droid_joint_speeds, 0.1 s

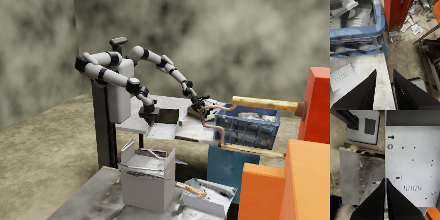R joints -55 95 -55 -114 9 -5 -71, 358 -340 336, -3 20 -98, 98 18 1, 2. L joints -46 59 -61 -97 79 28 19, 503 265 206, 58 -7 -81, -19 -98 -5, 33. Camera 928 -1647 938, -33 88 -34, 94 35 0

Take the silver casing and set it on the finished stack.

[0.10, 0.06, 0.07, 0.42, 0.07, -0.30, -0.03, 1.00, 0.17, 0.03, 0.06, 0.20, 0.01, -0.29, 0.00, 0.62]
